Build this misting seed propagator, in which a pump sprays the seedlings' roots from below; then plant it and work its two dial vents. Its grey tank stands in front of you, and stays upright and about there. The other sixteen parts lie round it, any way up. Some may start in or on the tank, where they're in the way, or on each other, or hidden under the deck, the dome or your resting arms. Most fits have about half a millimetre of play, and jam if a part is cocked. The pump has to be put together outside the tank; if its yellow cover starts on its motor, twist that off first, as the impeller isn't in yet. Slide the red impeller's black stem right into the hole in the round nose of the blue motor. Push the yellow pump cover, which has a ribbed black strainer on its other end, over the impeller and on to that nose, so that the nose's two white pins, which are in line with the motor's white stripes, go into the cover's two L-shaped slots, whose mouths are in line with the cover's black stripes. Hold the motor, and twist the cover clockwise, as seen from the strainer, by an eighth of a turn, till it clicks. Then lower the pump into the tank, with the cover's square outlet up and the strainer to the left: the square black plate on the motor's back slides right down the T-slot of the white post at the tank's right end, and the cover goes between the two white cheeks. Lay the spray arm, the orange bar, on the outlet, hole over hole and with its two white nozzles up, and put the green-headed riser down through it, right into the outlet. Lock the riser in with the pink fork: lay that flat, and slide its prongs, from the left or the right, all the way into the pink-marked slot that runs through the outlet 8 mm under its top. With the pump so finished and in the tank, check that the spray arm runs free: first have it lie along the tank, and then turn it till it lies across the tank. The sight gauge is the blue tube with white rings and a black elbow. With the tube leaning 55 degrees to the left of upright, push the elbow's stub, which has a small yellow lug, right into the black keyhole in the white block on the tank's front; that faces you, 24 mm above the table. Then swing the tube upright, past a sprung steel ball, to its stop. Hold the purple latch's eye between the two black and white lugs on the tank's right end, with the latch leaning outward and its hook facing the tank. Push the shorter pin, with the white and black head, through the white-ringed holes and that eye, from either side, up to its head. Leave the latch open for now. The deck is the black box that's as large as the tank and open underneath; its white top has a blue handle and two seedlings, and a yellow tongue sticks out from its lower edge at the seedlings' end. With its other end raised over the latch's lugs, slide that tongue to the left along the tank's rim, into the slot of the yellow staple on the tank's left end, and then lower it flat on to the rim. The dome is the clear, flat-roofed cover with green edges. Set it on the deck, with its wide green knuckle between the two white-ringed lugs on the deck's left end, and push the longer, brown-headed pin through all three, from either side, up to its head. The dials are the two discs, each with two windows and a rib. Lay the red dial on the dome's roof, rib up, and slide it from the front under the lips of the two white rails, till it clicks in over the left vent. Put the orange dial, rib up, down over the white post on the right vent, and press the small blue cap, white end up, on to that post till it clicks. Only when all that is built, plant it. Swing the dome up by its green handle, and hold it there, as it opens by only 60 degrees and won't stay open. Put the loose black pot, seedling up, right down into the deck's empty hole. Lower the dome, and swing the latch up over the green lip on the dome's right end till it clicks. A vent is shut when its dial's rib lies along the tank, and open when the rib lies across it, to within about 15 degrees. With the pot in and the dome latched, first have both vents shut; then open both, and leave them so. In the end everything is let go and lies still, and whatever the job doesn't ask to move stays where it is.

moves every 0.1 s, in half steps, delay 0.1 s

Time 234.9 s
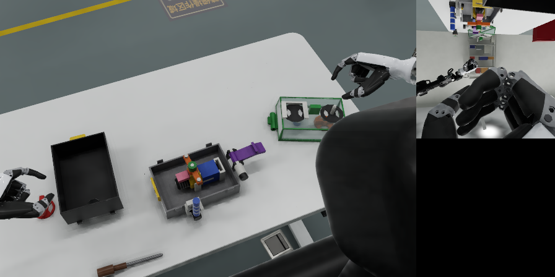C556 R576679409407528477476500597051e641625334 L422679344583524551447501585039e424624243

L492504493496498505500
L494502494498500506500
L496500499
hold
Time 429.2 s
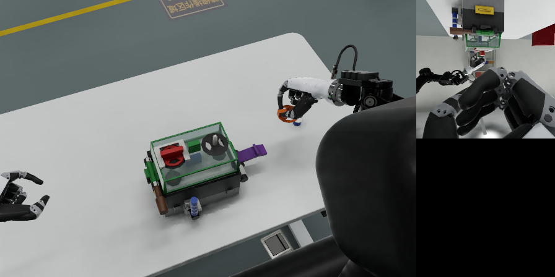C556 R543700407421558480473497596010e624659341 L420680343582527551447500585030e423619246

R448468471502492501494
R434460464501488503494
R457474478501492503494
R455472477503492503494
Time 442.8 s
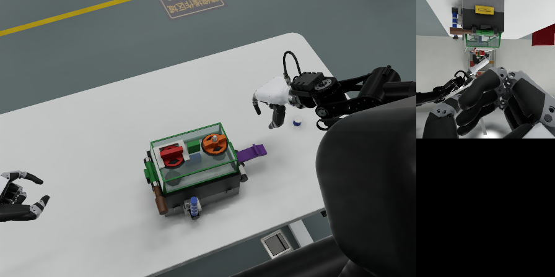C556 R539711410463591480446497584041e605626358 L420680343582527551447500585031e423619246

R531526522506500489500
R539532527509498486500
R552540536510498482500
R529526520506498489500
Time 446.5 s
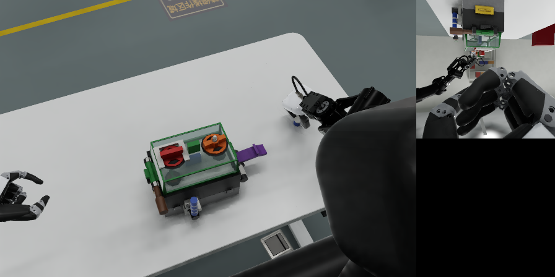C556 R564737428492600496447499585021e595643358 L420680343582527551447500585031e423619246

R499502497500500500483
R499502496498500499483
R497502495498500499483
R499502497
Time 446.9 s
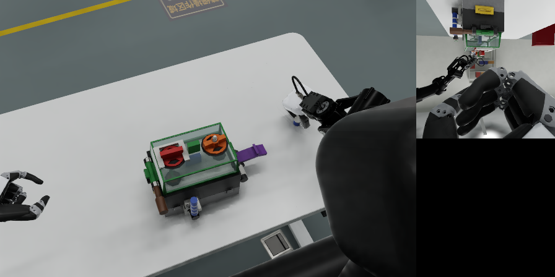C556 R564737428492600496447499585021e596643358 L420680343582527551447500585031e423619246

hold
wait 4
R492458491499498502490
R483414486499496502490
R459402478501490504490
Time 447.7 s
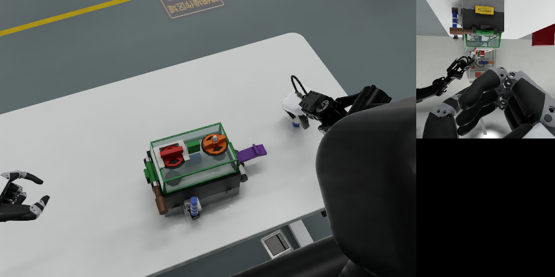C556 R562730425492599494446500584021e597638358 L420680343582527551447500585031e423619246

R437422461498486508490
R422434448498482508490
R424434450498482508490
R422436448498480506490e508468496
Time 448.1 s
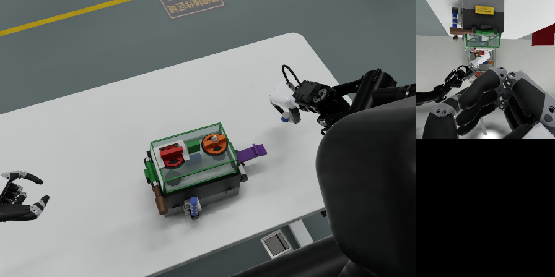C556 R550718417488599491437500578021e600627359 L420680343582527551447500585031e423619246

R424436448501480504490e503472497
R422436448501478504490
R420436447501478503490
R419436446502478501490
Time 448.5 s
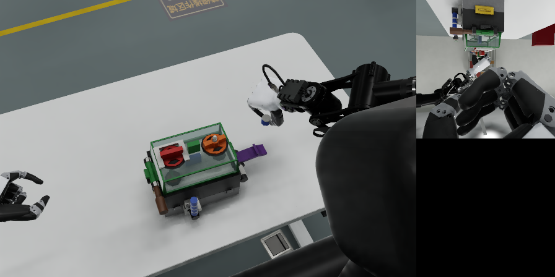C556 R535706406488598488427499568021e600621358 L420680343582527551447500585031e423619246

R419436445503476499490
R420436447505476497490
R419438445505476497490
R433450455505480497490
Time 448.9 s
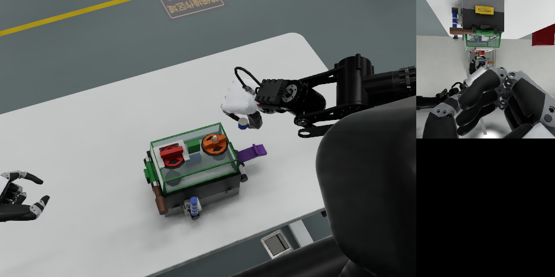C556 R517693393492599487415500553021e593614357 L420680343582527551447500585031e423619246

R449462469504484499490e476490496
R465472478503488499490e484496499
R472478483503492499490
R476482488504494499490
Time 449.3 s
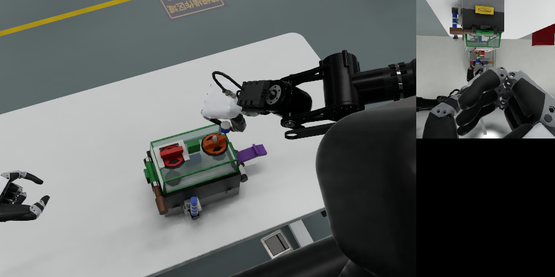C556 R509687387495599488411501545021e588612357 L420680343582527551447500585031e423619246

R480484491
R490488497
R492498499502498501490
R492504499
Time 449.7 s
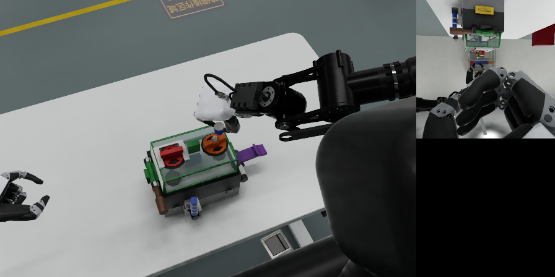C556 R507686385495599489410501544021e586611356 L420680343582527551447500585031e423619246

R490508497503498499490
R492508499
R492508499502498501490
R494506500
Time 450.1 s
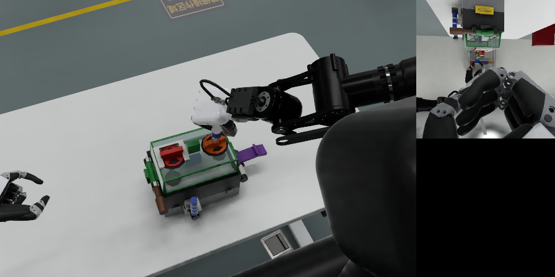C556 R505688384496599489409501542021e584612356 L420680343582527551447500585032e423619246

R497502501
R499498504
R499498504
R499498504
R499498504
R499498504
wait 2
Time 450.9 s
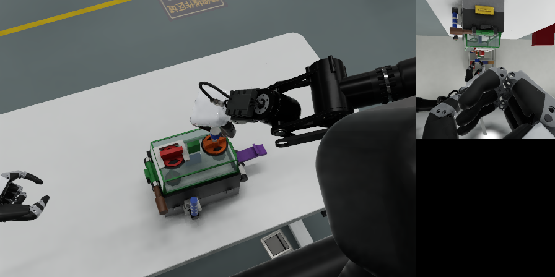C556 R505688384496599490409501542021e584612357 L420680343582527551447500585032e423619246

hold
hold
R500500500501496498490
R500502500501494498490
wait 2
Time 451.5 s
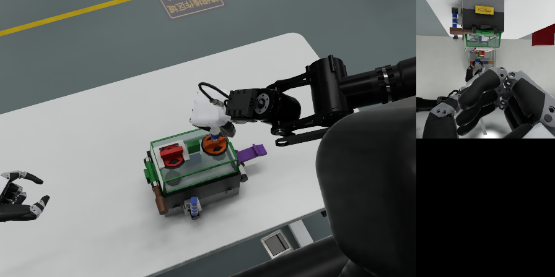C556 R505689384497599490408501540021e584612357 L420680343582527551447500585032e423619246

hold
hold
R500504500
R500508500
R501510498
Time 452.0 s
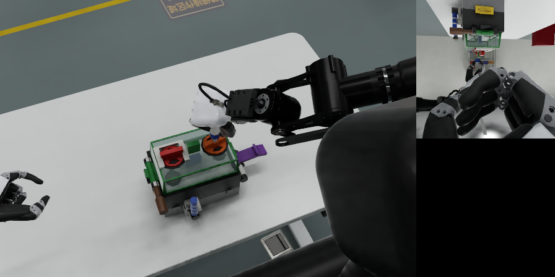C556 R505689384497599490408501539021e584612357 L420680343582527551447500585032e423619246

R501510498
R500510500
R501512498
R501512498
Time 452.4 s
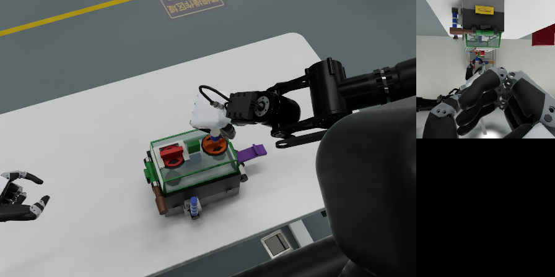C556 R505691384497599490408501539021e583613357 L420680343582527551447500585032e423619246

R500514500
R500516500
R502516501
R503510499
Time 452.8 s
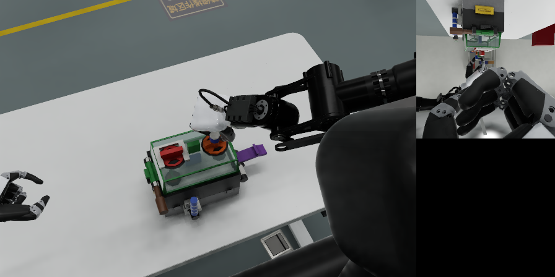C556 R504693384497599490408501539021e583615357 L420680343582527551447500585032e423619246

R503508499
R500500500
hold
hold
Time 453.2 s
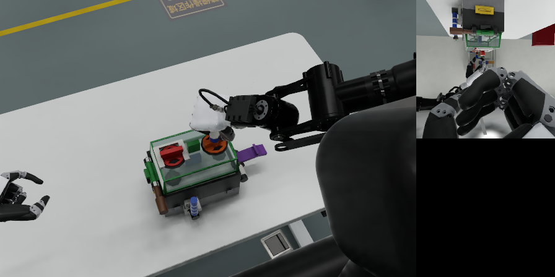C556 R504693384497599490408501539021e583615357 L420680343582527551447500585032e423619246

hold
hold
R500500500502500501530
R500498500502500501530
R500498500500500500521
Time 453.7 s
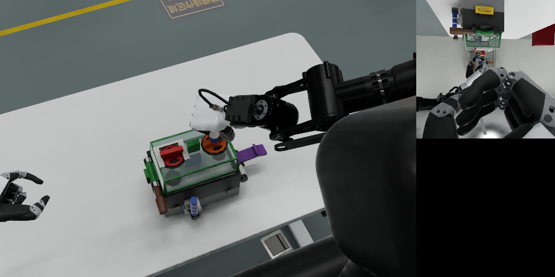C556 R504693384497600491408501540039e583614357 L420680343582527551447500585032e423619246

R498498499499500502505
R499458502
R499418502
R497434503
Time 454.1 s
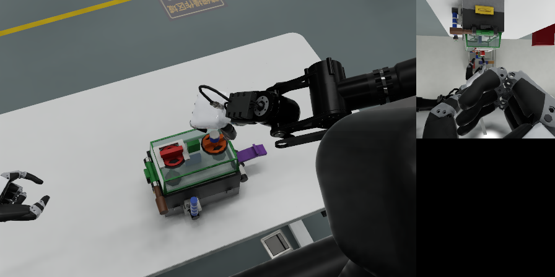C556 R505686384497599490408501540041e584612357 L420680343582527551447500585032e423619246

R497476501
hold
hold
hold
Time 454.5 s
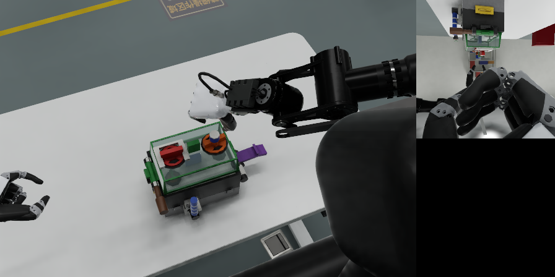C556 R504683384496599490408500540041e587609356 L420680343582527551447500585032e423619246

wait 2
R531500502497504503500
R559500504492510506500
R575498509489512507500
R549500505494508504500
R549502505494508506518
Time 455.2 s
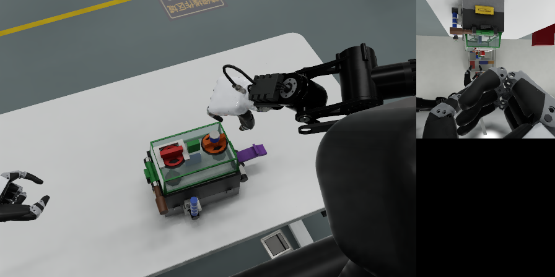C556 R516682385492599486411499545041e598609355 L420680343582527551447500585032e423619246

R560506503491510508518
R575508507489512507510
R547504505494506504500
R546512507494508506500
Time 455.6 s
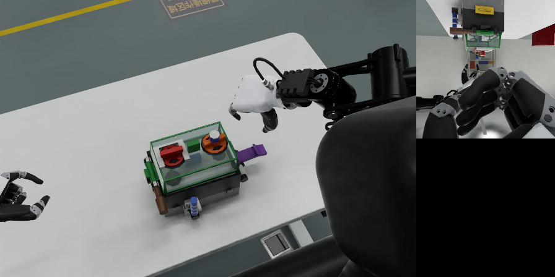C556 R527683386486597481414498551055e609610353 L420680343582527551447500585032e423619246

R556520503491510508500
R573526507489512507500
R545516504494506504500e545518485
R545520504494508504500e541520484
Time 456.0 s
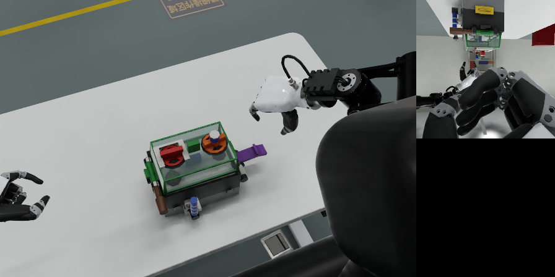C556 R538687387481595477417497556055e619612349 L420680343582527551447500585032e423619246

R554524501491510508500
R572530504491512508500
R547520505494508504500
R545520504494508504500
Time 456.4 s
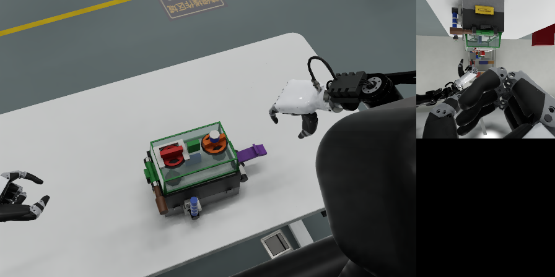C556 R549691388475593474421496561055e628615345 L420680343582527551447500585032e423619246

R555524505494508506500
R573532507490512505500
R547520505494508504500
R546520507494508504500
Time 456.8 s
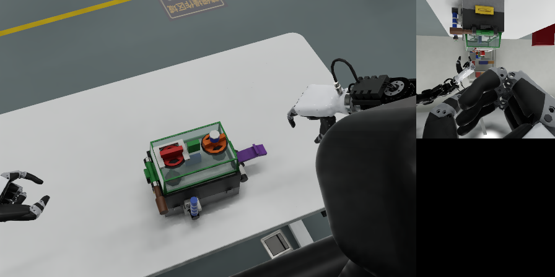C556 R558695388470591471424496565055e633616341 L420680343582527551447500585032e423619246

R558524504492510506500
R575532509492514506500
R546520507494508504500
R547522505494508504500
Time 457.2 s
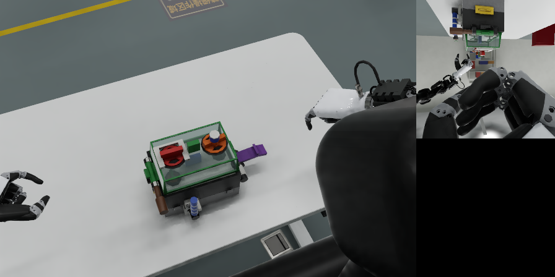C556 R570700389464588468429497571055e638617336 L420680343582527551447500585032e423619246

R557526506494508506500
R576534506492512506500
R549520505495508503500
R547526505495508503500
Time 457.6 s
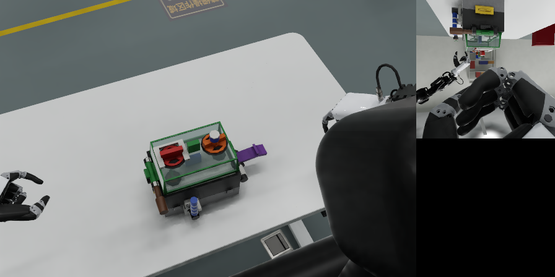C556 R580705390458585466433497575055e640618333 L420680343582527551447500585032e423619246

R553534505492508506500
R568544503490512505500
R543528503495508503500
R539532502495506503500
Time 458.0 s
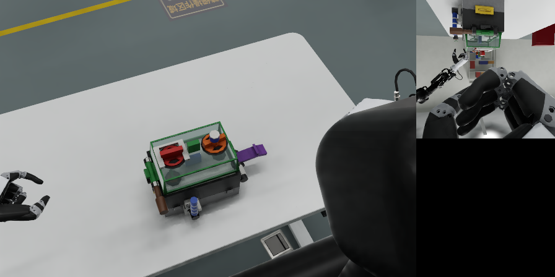C556 R590711390453581465438498579056e641620333 L420680343582527551447500585032e423619246

R547540505494506506500
R560550503492508504500
R540536500496506501500e498522506
R532528500496504501500e501520504
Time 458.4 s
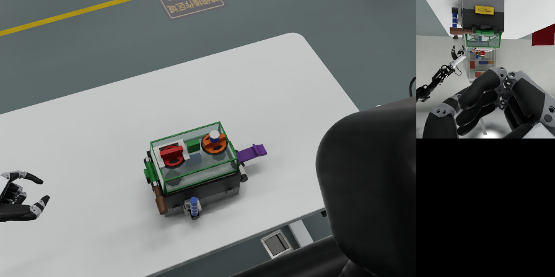C556 R598718391448578464442499581056e640623335 L420680343582527551447500585032e423619246

R529526501497504503500
R531526502497504501500
R521522499
R519518500497502501500
